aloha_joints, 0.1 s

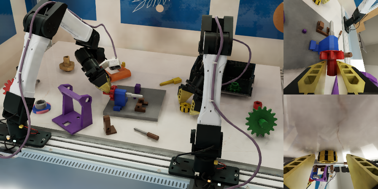R joints 6 124 85 -69 -24 54, 313 -199 15, -33 37 -87, -78 -62 3, 73. L joints -17 123 80 -73 55 65, 257 84 70, -46 -72 -52, -71 -5 70, 20. Camera -816 -344 756, 82 23 -52, 27 -96 0
[-0.290, 2.140, 1.398, -1.266, 0.964, 1.132, 0.21, 0.099, 2.166, 1.487, -1.208, -0.419, 0.950, 0.78]

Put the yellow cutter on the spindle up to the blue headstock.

[-0.290, 2.140, 1.398, -1.266, 0.964, 1.132, 0.00, 0.100, 2.161, 1.486, -1.184, -0.435, 0.956, 0.79]
